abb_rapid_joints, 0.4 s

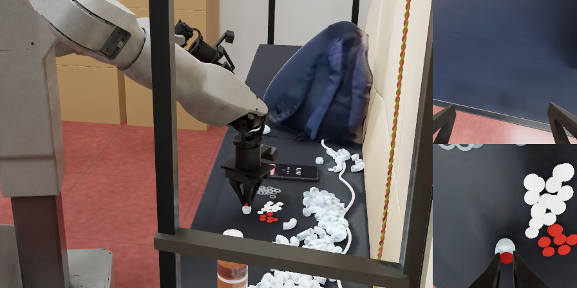R joints -54 -55 91 73 -33 -45 34, 554 -405 32, 1 0 -100, 78 -63 1, 12. L joints -6 9 -1 -98 1 40 0, 593 280 118, 78 6 -62, -3 -99 -14, 89. Torso joints -202. Base. Camera 364 -1785 781, 8 91 -40, 100 -9 0
T_ROB_R: MoveAbsJ [-53.8,-54.8,91.0,72.5,-33.0,-45.2,34.5], vmax, fine, tool0;
T_ROB_R: g_MoveTo 11.8;
T_ROB_L: MoveAbsJ [-6.2,8.9,-0.7,-97.9,0.5,40.3,0.2], vmax, fine, tool0;
T_ROB_L: g_MoveTo 89.4;
Set_torso [-202.3];
Set_base [0.0,0.0,0.0];

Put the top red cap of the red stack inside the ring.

T_ROB_R: g_MoveTo 22.9;
T_ROB_L: g_MoveTo 89.2;
